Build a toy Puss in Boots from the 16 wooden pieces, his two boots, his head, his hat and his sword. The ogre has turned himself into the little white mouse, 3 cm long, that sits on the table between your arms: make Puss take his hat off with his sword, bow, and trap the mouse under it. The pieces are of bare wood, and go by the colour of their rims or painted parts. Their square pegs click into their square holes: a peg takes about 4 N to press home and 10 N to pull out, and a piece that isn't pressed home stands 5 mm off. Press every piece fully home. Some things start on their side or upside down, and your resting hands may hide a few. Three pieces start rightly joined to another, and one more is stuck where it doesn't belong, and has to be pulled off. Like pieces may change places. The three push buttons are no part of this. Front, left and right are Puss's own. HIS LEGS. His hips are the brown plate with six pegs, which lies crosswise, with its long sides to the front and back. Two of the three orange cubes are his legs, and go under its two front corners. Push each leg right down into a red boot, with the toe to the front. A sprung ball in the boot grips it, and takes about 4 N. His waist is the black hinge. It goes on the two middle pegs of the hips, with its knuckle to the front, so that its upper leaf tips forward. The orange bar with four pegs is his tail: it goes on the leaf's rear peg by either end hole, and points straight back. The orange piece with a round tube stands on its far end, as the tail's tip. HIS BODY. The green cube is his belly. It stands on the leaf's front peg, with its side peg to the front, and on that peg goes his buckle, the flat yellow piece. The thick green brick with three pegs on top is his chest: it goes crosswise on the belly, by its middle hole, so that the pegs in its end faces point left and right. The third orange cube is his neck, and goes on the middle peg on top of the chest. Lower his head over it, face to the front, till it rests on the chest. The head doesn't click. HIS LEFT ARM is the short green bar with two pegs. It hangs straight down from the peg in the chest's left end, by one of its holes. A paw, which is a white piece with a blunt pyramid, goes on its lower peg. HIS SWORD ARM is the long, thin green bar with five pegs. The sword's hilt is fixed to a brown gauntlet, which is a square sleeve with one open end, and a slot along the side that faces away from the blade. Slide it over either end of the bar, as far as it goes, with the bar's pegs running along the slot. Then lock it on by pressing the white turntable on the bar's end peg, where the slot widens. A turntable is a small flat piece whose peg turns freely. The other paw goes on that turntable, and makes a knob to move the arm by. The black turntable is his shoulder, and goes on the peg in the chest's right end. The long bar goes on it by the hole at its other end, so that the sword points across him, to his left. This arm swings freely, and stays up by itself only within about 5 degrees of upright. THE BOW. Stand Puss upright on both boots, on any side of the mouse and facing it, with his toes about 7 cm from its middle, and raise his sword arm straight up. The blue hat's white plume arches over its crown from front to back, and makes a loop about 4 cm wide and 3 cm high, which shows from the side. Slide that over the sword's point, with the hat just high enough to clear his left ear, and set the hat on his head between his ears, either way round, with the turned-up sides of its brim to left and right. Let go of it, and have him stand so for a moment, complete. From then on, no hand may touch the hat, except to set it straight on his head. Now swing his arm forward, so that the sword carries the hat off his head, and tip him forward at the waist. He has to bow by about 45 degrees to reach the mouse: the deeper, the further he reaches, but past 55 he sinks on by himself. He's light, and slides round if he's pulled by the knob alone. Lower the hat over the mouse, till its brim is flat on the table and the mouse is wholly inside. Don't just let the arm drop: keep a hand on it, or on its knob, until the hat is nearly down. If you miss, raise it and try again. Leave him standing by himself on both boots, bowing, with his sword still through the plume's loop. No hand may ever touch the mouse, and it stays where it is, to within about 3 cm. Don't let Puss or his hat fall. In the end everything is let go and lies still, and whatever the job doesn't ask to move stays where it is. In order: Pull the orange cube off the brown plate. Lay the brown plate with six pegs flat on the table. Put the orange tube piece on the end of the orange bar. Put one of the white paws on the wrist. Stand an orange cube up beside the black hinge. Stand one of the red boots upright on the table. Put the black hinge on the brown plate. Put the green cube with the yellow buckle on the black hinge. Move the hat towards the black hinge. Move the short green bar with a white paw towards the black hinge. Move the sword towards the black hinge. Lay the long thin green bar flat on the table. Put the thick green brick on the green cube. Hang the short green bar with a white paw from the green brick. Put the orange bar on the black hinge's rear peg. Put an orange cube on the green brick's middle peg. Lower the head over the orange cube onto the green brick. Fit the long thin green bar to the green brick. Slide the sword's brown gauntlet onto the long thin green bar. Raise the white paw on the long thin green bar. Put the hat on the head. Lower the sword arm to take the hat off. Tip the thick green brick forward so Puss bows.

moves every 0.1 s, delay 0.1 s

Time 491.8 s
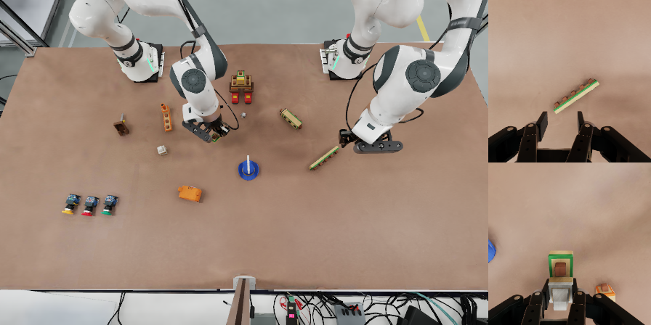C571 R472714358507600505421502561032e406579430 L590685330500600500400500499046e619565433

R547510497501515497490
R552510497501517496490
R543509497501513496490
R544510497501514496490
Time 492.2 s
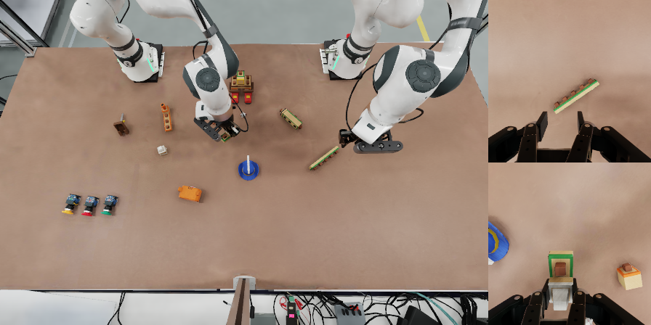C571 R484716359510599504430504571032e412583430 L590685330500600500400500499046e619565433

R546510497502515496490
R552510497502517496490
R556511498502518496490
R558513500503519496490
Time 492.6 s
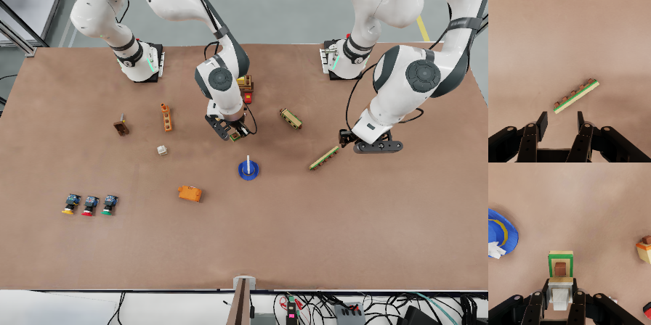C571 R496716359513599503442505581032e417588430 L590685330500600500400500499046e619565433

R556514500503519496490
R555514499503519496490
R555514499504520496490
R550513498504518496490
